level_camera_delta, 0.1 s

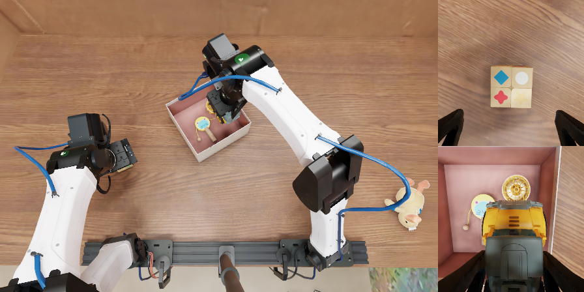R 27 643 334, -11 98 19, 84 -1 54, 51. L -282 694 185, -14 95 27, 90 0 44, 81. Camera 791, 2 95 31, 100 -2 0

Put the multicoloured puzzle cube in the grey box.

R502552494493497496483 L496526506499501500501
